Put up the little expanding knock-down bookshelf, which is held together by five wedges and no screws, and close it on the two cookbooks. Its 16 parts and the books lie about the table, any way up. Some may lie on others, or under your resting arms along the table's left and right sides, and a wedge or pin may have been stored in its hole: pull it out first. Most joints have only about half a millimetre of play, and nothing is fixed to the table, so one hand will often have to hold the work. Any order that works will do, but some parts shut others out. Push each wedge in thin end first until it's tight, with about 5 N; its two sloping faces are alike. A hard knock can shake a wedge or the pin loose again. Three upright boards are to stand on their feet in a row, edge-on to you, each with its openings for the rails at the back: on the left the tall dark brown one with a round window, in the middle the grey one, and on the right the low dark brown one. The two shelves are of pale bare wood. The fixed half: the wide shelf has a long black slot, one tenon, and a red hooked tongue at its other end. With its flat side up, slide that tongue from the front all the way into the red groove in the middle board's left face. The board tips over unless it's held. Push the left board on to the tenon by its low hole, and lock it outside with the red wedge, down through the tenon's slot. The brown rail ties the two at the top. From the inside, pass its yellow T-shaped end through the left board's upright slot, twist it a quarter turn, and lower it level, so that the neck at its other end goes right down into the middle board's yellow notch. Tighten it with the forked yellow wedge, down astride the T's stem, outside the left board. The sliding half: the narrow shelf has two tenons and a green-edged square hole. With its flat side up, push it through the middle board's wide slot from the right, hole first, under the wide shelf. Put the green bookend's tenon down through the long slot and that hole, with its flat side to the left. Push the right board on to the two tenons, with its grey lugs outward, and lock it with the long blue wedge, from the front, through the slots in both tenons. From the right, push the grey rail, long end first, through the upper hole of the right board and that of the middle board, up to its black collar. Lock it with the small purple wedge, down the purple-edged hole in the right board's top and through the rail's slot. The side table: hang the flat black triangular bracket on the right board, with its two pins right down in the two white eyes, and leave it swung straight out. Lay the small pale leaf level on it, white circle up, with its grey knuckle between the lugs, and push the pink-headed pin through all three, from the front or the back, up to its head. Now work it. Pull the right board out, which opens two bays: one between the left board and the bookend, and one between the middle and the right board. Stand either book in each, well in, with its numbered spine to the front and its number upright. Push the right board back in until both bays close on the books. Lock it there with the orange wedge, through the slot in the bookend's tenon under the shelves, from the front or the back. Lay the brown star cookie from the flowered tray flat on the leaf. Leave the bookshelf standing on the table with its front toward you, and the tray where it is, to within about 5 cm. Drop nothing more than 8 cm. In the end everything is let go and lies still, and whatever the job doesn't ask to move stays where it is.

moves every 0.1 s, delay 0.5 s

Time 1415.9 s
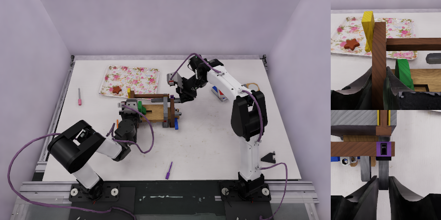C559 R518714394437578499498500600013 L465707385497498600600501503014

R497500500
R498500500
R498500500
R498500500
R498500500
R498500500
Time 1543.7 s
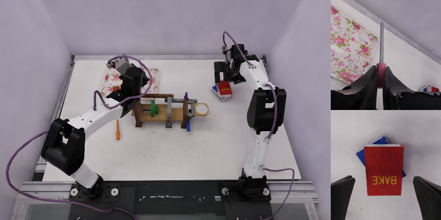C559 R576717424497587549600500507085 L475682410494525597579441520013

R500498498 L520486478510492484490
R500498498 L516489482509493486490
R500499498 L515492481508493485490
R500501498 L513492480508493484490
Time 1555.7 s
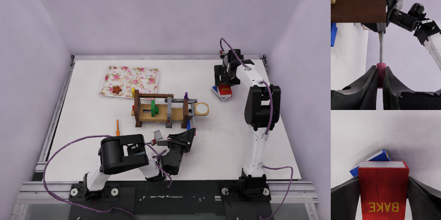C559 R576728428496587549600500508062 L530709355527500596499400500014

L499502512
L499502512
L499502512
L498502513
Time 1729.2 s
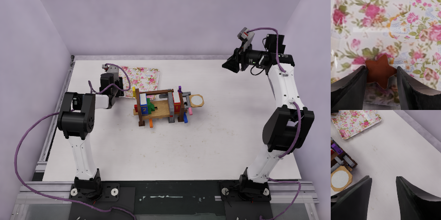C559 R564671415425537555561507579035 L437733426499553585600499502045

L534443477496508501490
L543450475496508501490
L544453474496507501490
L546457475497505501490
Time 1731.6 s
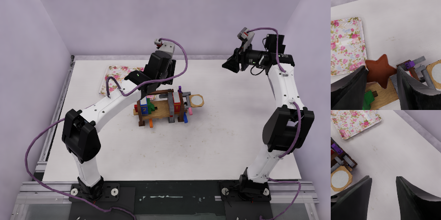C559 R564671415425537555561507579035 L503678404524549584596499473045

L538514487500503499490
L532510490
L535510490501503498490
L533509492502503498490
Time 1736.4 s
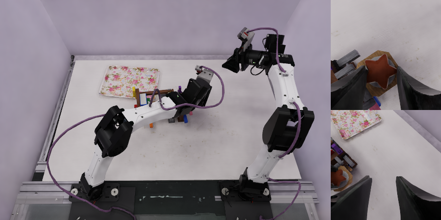C559 R564671415425537555561507579035 L539702393538551577590500456045

L498509499
L500505500
hold
hold
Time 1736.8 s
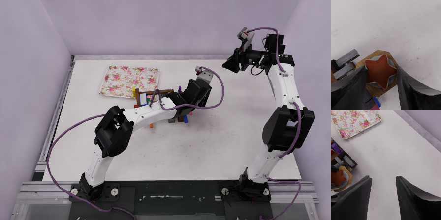C559 R564671415425537555561507579035 L539702393538551577590500456045

hold
hold
hold
L499500500499500501518
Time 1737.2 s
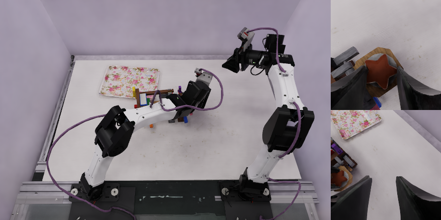C559 R564671415425537555561507579035 L539705393537552577590500456045

L499500500499500501518
L499500500499500501517
hold
hold
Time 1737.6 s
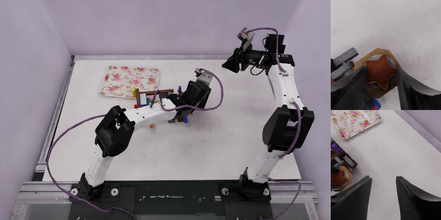C559 R564671415425537555561507579035 L539705393538551577590500456045

L500498500
L500497500
L501496501
L501496501
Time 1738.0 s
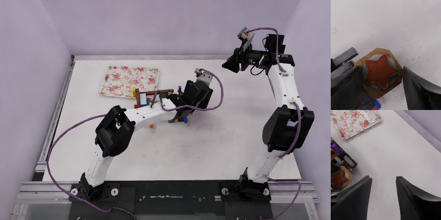C559 R564671415425537555561507579035 L539705393538552577590500456062

L501491500
L501486500
L499478498
L497470496
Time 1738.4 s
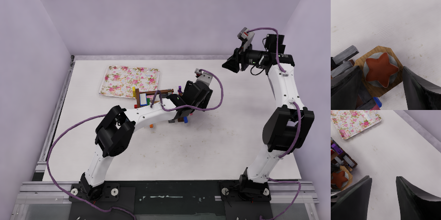C559 R564671415425537555561507579035 L538706392537553576590501456062

L489459490
L482448486
L467438479501499498500
L456426475502497497500
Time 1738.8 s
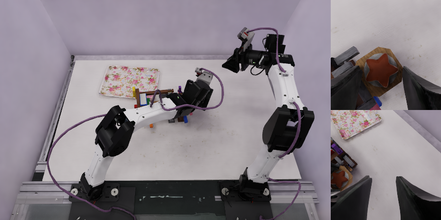C559 R564671415425537555561507579035 L539704393537553576590501456062

L463439480502498496500
L460458482501496498500
L457481485498495501500
L451495484496494504500
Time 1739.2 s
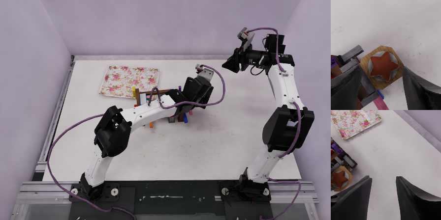C559 R564671415425537555561507579035 L536698391535555575590502456062

L457498488496494503500
L455490488498494501500
L454487488498493499500
L448490486498492500500
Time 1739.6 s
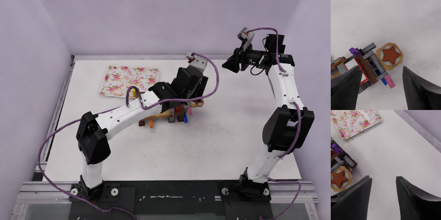C559 R564671415425537555561507579035 L528677385539550578590499456062

L457492489498493499500
L457494488498493499500
L455497488497493500500
L448501486496492501500
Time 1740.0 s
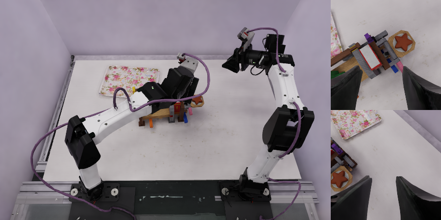C559 R564671415425537555561507579035 L518676381534554577591501459062

L457500488497493500500
L457500487497493499500
L457503486497494499500
L450507485496493500500
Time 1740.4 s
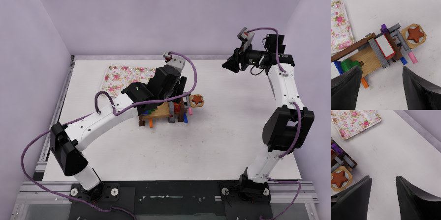C559 R564671415425537555561507579035 L507672378531554578593501462062

L460506487496494500500
L461504487497495499500
L461507487497496499500
L453511486496495500500
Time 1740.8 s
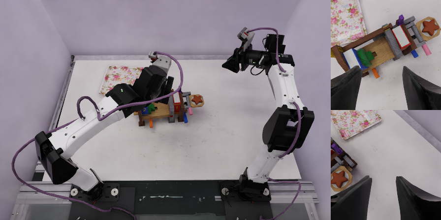C559 R564671415425537555561507579035 L495670375526555579595501468062

L462509487496496500500
L464507487497498501500
L463511487497499501500
L457516486496499502500
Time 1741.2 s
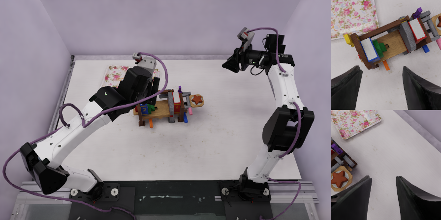C559 R564671415425537555561507579035 L483669373522556580596501473062

L464513487496500502500
L471510488497501501500
L478511490497503501500
L479515491497502501500
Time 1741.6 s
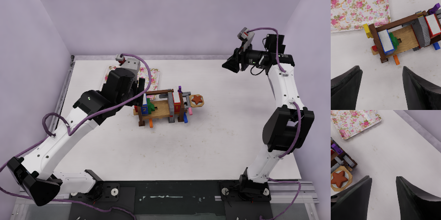C559 R564671415425537555561507579035 L471668370518556581598499479062

L481514491497502501500
L486512492498503501500
L489511493498503501500
L490512494498503501500
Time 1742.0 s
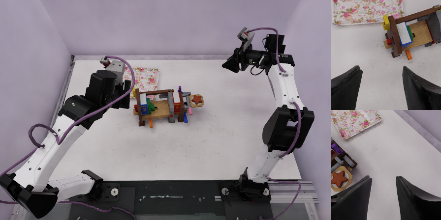C559 R564671415425537555561507579035 L459669368515557581598499483062

L491512494497502500500
L491511494498502500500
L491511494
L494511494
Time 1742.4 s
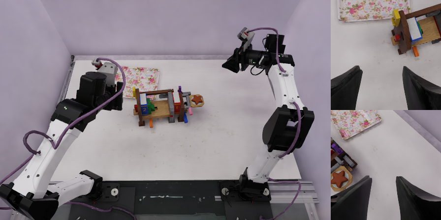C559 R564671415425537555561507579035 L453669366514558580599500483062

L497511495
L500510496
L500511496
L500510496
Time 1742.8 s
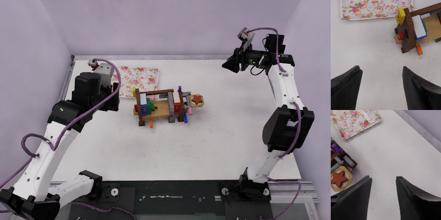C559 R564671415425537555561507579035 L450670366514558580598500483062

L500510496
L500508497
L500504499
hold
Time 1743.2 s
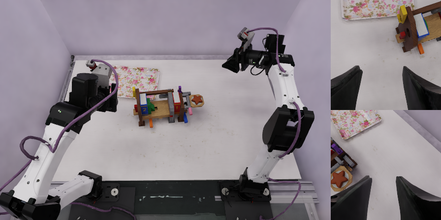C559 R564671415425537555561507579035 L449670365514558580598501482062

hold
hold
hold
L500499501
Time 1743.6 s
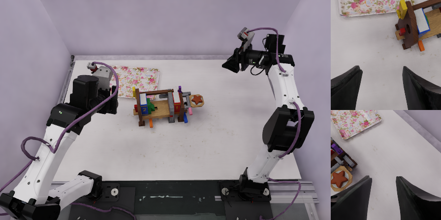C559 R564671415425537555561507579035 L449673364515560579598500481062

L500499501
L500499501
L500498502
hold
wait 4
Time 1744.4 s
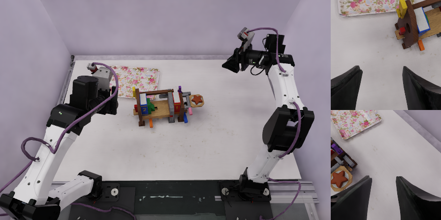C559 R564671415425537555561507579035 L449673364515560579598500481062

hold
hold
hold
hold
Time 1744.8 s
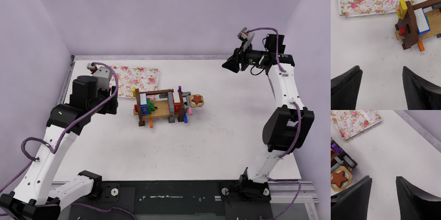C559 R564671415425537555561507579035 L449673364515560579598500481062

hold
hold
hold
hold
